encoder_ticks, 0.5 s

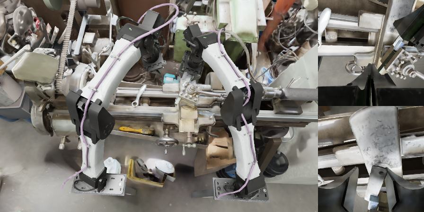R joints 23 139 136 -70 3 38, 467 -71 100, 28 7 -96, -25 -96 -14, 45. L joints -25 118 125 -70 2 -40, 409 54 213, 39 -22 -89, 18 -93 31, 0. Camera -46 38 817, 44 2 -90, 4 -100 0
2307,3629,3593,1250,2081,2476,45,1759,3393,3467,1255,2068,1596,0

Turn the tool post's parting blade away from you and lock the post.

2356,3667,3650,1288,2044,2352,44,1759,3393,3467,1255,2068,1596,0
